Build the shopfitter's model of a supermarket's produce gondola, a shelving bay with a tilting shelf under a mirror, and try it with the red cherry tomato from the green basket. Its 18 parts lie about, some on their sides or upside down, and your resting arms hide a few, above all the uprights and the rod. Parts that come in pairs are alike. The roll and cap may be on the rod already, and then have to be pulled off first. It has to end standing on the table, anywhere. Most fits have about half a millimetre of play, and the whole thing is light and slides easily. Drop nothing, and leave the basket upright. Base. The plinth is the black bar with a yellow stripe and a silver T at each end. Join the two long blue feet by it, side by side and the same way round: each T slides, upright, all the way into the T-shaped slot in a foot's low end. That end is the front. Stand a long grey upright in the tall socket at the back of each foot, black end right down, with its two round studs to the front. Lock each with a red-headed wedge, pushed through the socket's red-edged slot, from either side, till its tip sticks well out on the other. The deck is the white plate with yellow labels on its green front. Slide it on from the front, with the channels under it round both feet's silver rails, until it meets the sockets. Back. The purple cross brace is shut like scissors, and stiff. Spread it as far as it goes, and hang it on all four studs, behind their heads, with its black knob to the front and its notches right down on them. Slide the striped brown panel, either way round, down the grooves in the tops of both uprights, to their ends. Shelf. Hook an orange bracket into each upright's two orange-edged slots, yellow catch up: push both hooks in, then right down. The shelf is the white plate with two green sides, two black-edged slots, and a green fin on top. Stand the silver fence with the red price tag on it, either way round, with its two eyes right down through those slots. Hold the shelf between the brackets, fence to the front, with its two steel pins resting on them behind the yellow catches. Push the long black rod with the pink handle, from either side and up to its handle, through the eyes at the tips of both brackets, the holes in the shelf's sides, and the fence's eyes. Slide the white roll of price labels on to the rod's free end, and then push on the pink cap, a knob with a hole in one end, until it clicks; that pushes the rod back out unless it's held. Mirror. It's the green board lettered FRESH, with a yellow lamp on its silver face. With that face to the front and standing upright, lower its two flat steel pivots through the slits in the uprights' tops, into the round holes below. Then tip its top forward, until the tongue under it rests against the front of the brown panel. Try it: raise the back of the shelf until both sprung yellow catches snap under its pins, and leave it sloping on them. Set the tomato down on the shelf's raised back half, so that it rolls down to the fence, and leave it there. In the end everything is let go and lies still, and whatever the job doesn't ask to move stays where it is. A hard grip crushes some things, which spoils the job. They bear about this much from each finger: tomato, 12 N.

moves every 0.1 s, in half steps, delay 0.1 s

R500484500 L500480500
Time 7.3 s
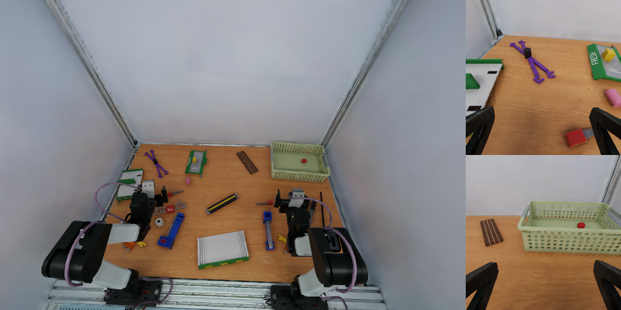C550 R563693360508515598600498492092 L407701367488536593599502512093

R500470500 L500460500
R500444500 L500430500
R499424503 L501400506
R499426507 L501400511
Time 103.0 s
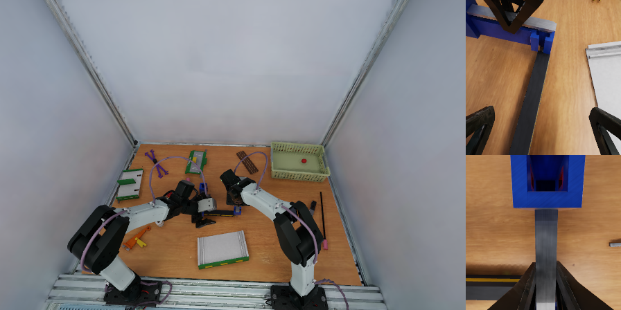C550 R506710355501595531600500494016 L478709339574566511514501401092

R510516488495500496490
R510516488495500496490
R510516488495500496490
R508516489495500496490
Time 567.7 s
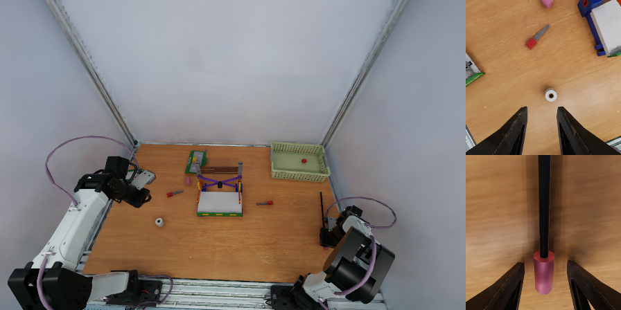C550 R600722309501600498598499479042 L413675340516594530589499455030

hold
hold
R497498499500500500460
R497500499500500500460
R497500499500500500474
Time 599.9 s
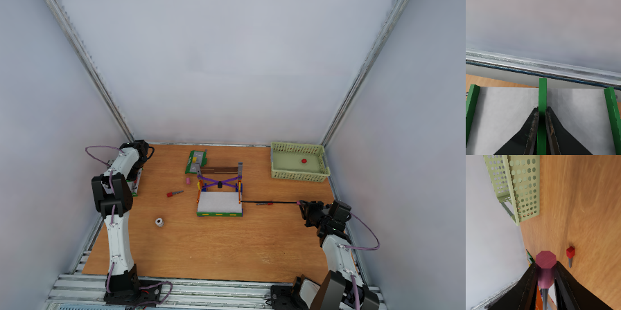C550 R572694345474555579498582443016 L363703381431572491488501599007

L625314505529544498494
L625324492527546499494
L620342479524546498494
L614354464521546498494
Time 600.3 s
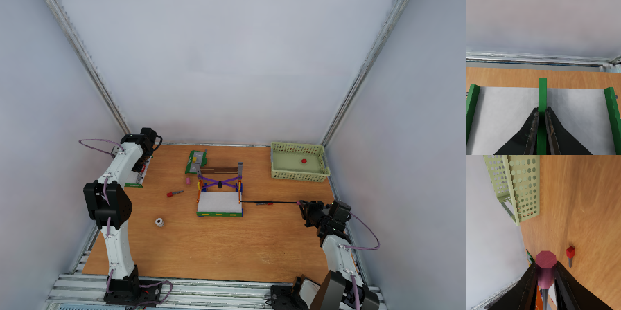C550 R572694345474555579498582443016 L384676381434573518512486598007

L614356455521548498494
L612354442525550496494
L609354433527552495494
L602358418527554495494
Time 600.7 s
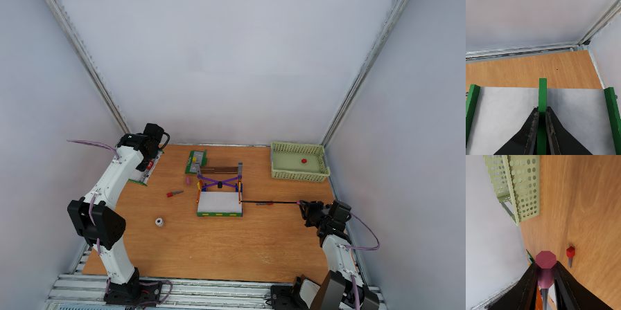C550 R572694345474555579498582443016 L400659375442572538532478592007

L598362411528554494494
L591374403527556495494
L587384399527558495494
L597424432518560499494
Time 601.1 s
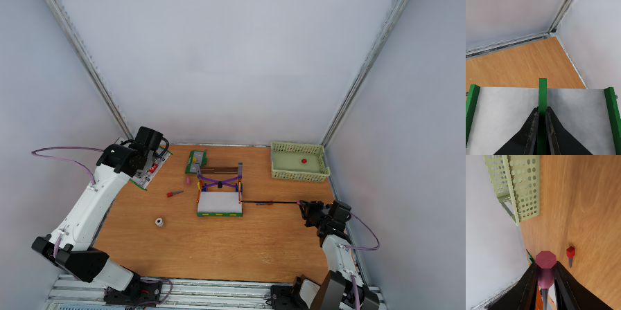C550 R572694345474555579498582443016 L415640360459568561554465576007

L610460464508560507494
L634506510498560517494
L656540541490560524494
L662552552491556525494
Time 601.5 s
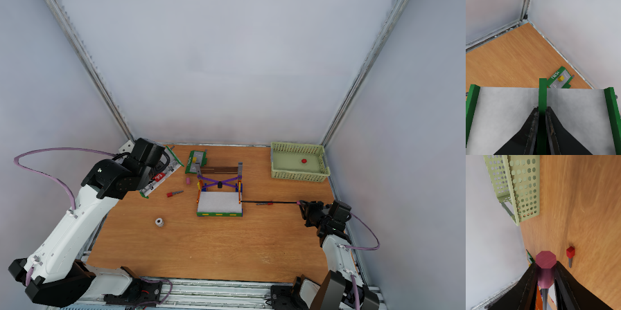C550 R572694345474555579498582443016 L430635352476567571576467556007

L660552548493554522494
L645536534500550516494
L633522524504546512494
L620514517506540511494
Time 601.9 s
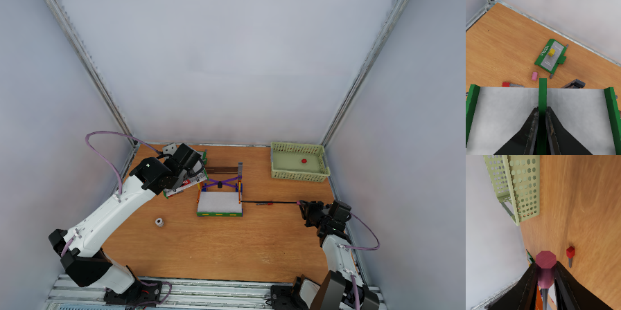C550 R572694345474555579498582443016 L452649356485572568592485536007

L614514514505538509494
L612514510506536508494
L610508507507534505494
L608504503508534502494
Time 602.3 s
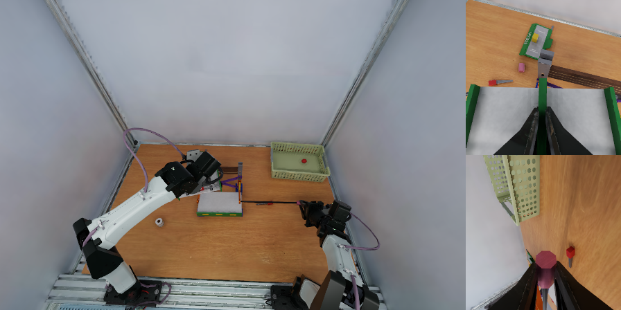C550 R572694345474555579498582443016 L466658355490575566598497519007

L609504501510532502494
L596500514512528501494
L586494524515522499494
L563490537520514494494
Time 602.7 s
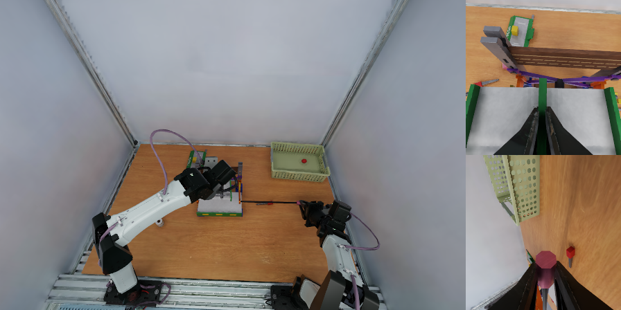C550 R572694345474555579498582443016 L479666354494576565600505502007

L547490541520508491494
L532486535521504489494
L523492526518502491494
L520488521516500492494
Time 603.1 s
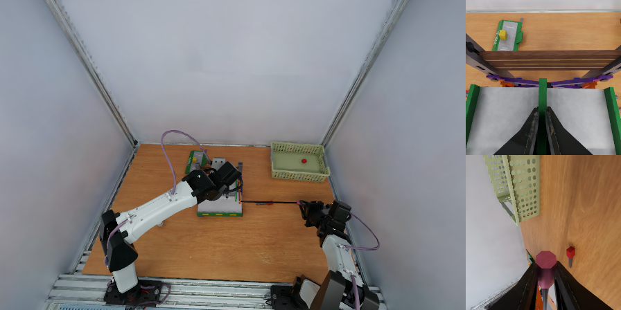C550 R572694345474555579498582443016 L483669357497574567600505499007

L518474520515500490494
L517466518515498490494
L516466517513498491494
L513468516513498491494
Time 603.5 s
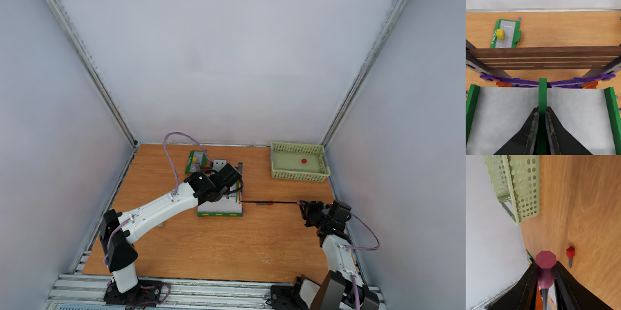C550 R572694345474555579498582443016 L483670357498574567600505498007

L513468516513498491494
L512468514513498491494
L509472513511498494494
L506476508509498495494
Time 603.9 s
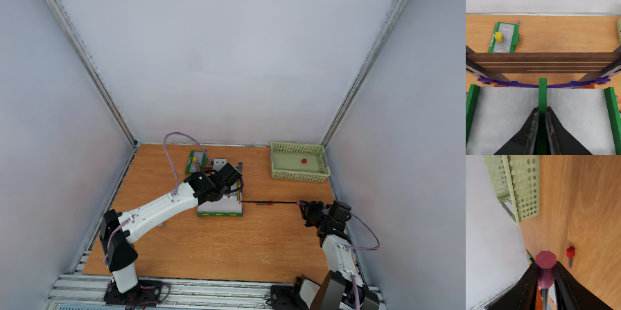C550 R572694345474555579498582443016 L484669358499572569600503499007

L505480504505500497494
L503488501
L500494500
hold
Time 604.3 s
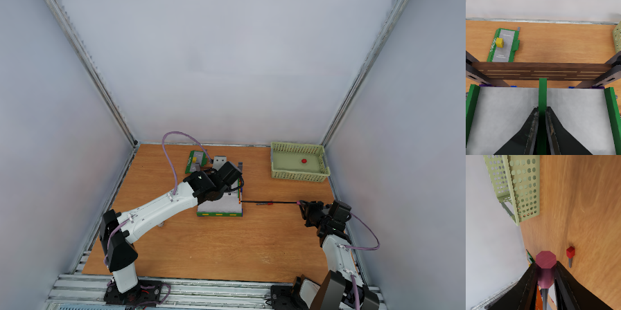C550 R572694345474555579498582443016 L485667359499570571600501500007

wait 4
L499508498
L496516497
L496528497
L496542497
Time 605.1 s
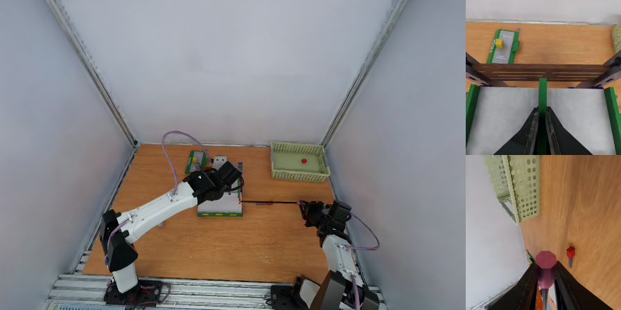C550 R572694345474555579498582443016 L485666360500570572600501499007

L495552496
L498550496
L499544498
L499540498
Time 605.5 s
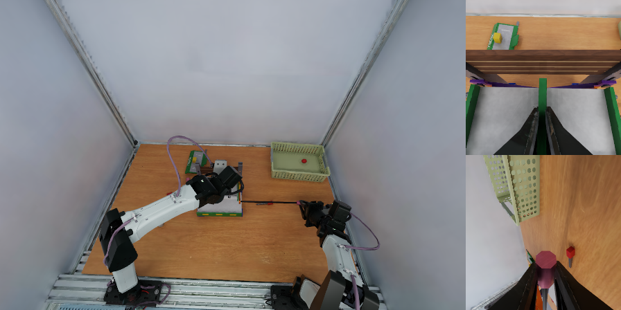C550 R572694345474555579498582443016 L484673359499571571600503499007

L499530498
L498526496
L498522496
L497524495
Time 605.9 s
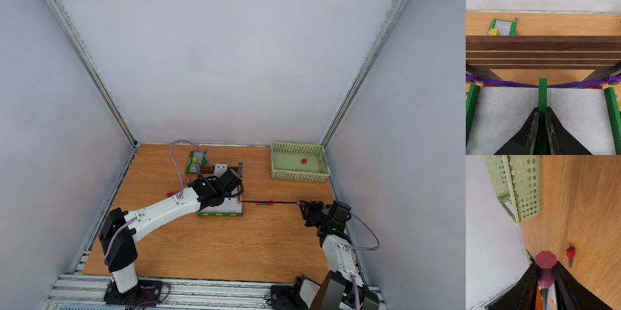C550 R572694345474555579498582443016 L485678359499570571600502499007

L495524496
L494524494
L496524493
L495524491
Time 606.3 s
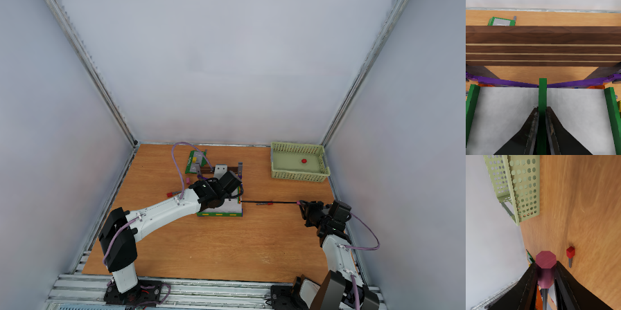C550 R572694345474555579498582443016 L485680359500570571600502499007

L495518491
L494512494
L494510494
L493510495
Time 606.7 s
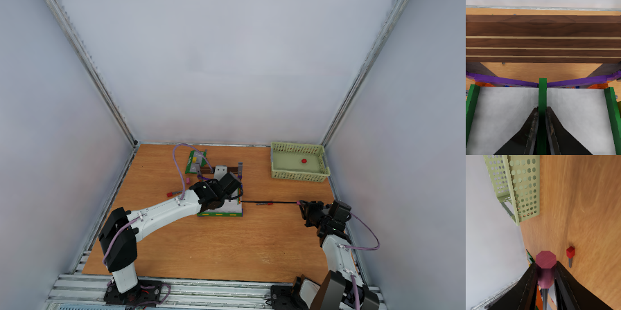C550 R572694345474555579498582443016 L485681359500570572600501499007

L492510493
L493508495
L495504496
L498504496
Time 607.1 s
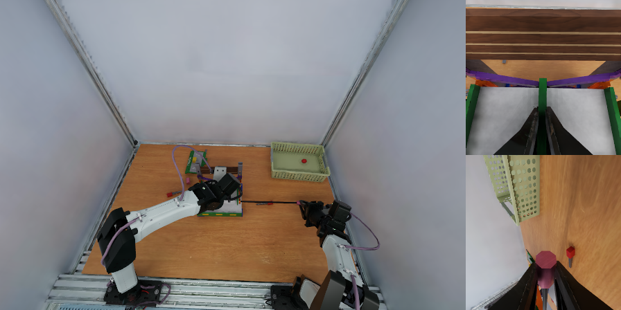C550 R572694345474555579498582443016 L484682359500570572600501499007

L499504498
L499504498
L499504498
L499504498
L499504498
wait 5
L501504497502500499494
L501504497
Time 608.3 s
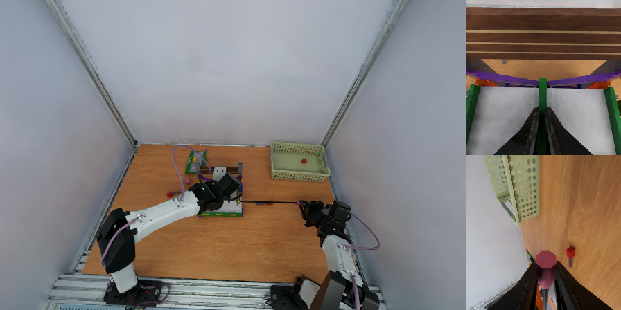C550 R572694345474555579498582443016 L484682359500570572600501499007

L501504497
hold
hold
hold
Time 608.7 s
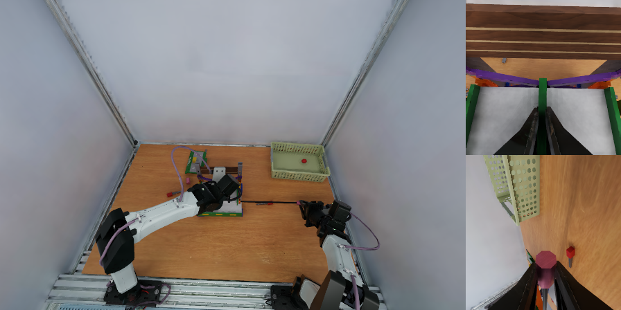C550 R572694345474555579498582443016 L484682359500569572600500500007

R492498502
R485498501
R479496502
R478496501501500497490
R481500499
R481504499
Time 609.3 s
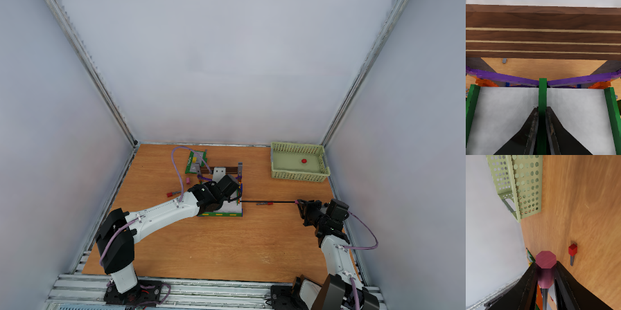C550 R570693346473554580499582443016 L484682359500569572600500500007

R478506498
R478508498
R485510497
R488512495
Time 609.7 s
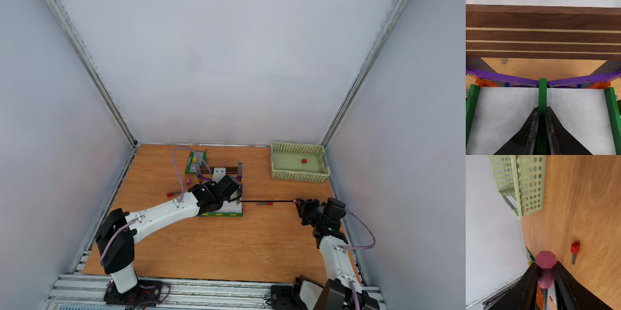C550 R567692346474555580501583444016 L484682359500569572600500500007

R493512495
R493512495
R495510496
R494510494
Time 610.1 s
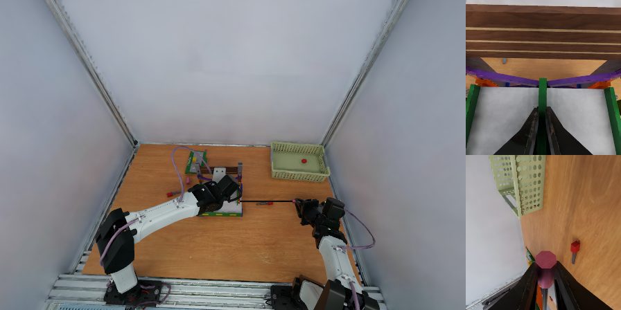C550 R567692346474555579501582443016 L484682359500569572600500500007

R495508496
R497506499
hold
hold
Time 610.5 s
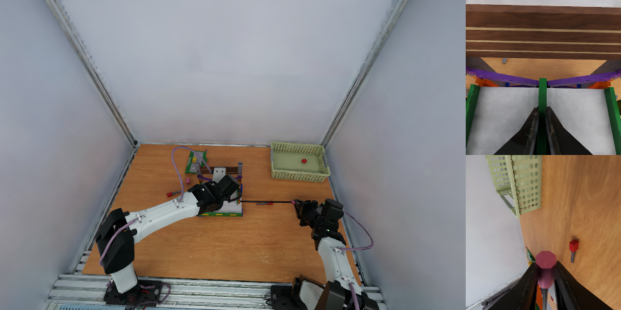C550 R566693345474555579499582443016 L484682359500569572600500500007

hold
hold
R482502501
R463502499
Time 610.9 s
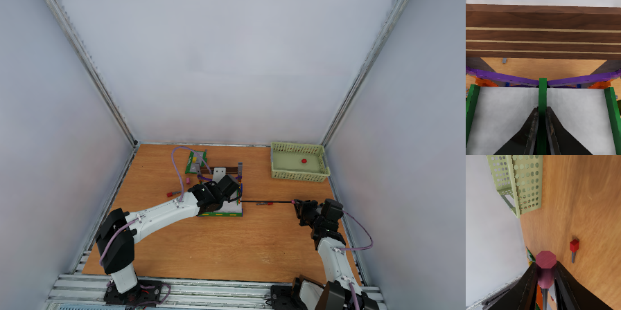C550 R566693345474554580499582443016 L484682359500569572600500500007

R447502499
R445498500
R444500498
R444504498500502500490
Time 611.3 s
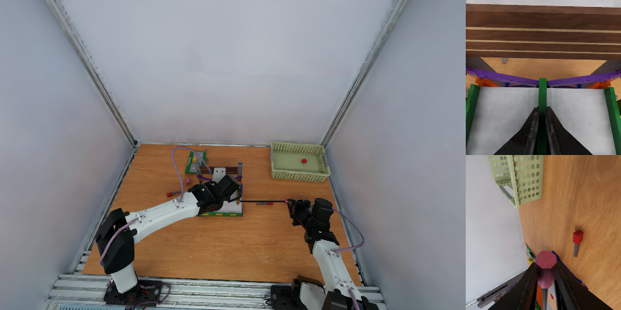C550 R557693346473554580500583444016 L484682359500569572600500500007

R444504498
R446504497
R444502498
R446502497
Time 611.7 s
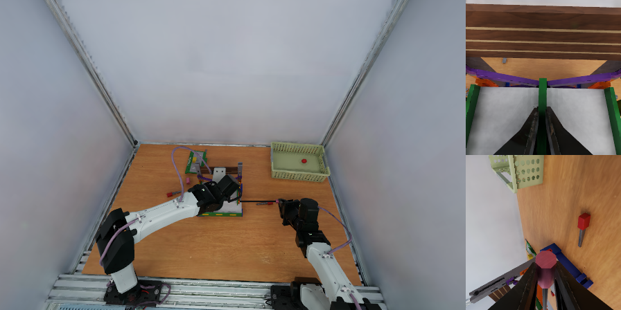C550 R547693346473554580501583444016 L484682359500569572600500500007

R452502499
R458504498
R466504500
R478504501
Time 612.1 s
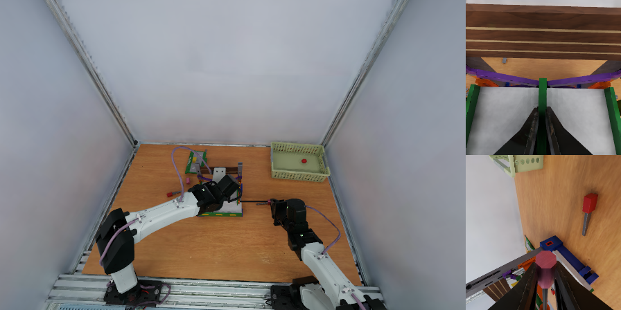C550 R540692346473554580501583445016 L484682359500569572600500500007

R482504501
R485504501
R481502503
R481502503
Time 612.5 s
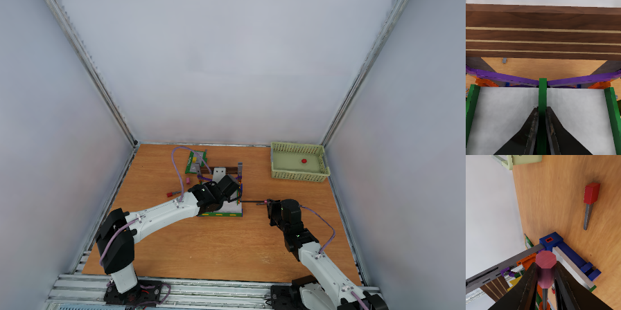C550 R536693346473554580500583444016 L484682359500569572600500500007

R481502503
R483500502
R488500502
R493500504
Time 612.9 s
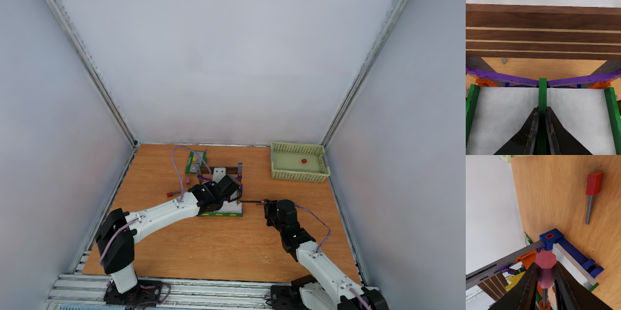C550 R534693346473553580499583445016 L484682359500569572600500500007

R497500504
hold
hold
hold
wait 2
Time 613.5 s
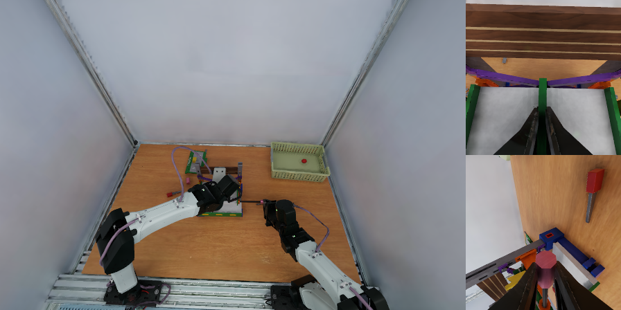C550 R533693346473553580499583445016 L484682359500569572600500500007

hold
hold
hold
hold
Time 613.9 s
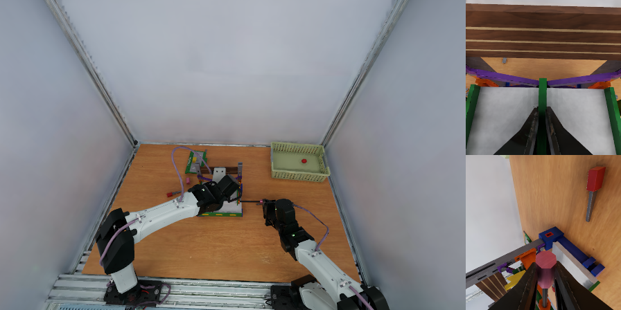C550 R532693346473554580500583444016 L484682359500569572600500500007

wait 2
R494500501
R486500499
R477500499
R474502498500504500490
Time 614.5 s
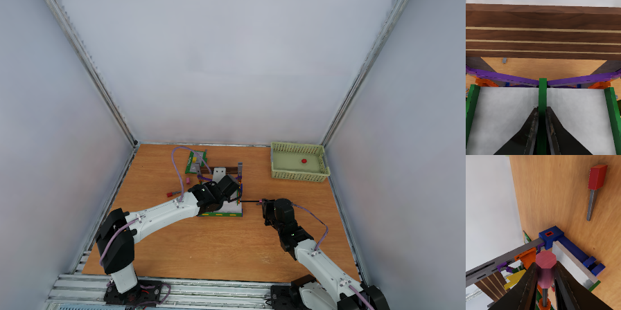C550 R531693346473554580501583444016 L484682359500569572600500500007

R472502499
R472502499
R472502499
R470500500
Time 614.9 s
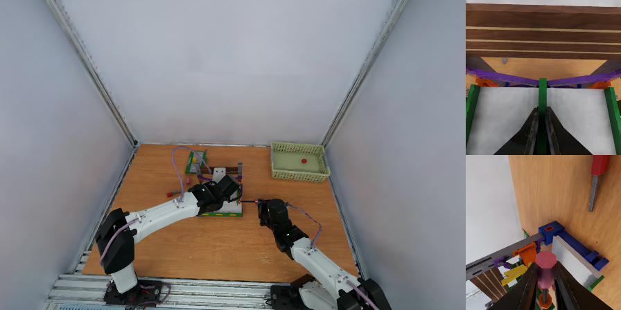C550 R527693346474555580500582443016 L484683359500569572600500500007

R462500500
R454502499
R448500501
R450500500
